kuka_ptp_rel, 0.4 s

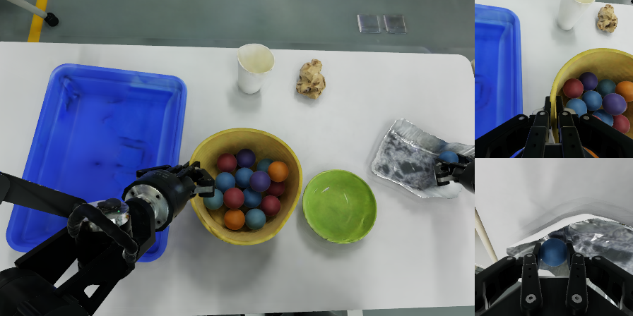R joints 63 -13 -62 61 -43 -19 -19, 378 -334 26, 52 -14 -84, -20 94 -28, 39. L joints -5 39 -48 -104 -80 24 -21, 321 229 142, 54 -31 -78, -17 -95 26, 9. Camera 158 198 714, 30 -8 -95, -1 -100 8

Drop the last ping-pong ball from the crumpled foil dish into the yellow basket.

R: PTP_REL {A1 15.82, A2 -8.38, A3 -2.13, A4 29.61, A5 -1.71, A6 -6.62, A7 -5.72}
R: GRIP(34.8)
L: GRIP(0.0)
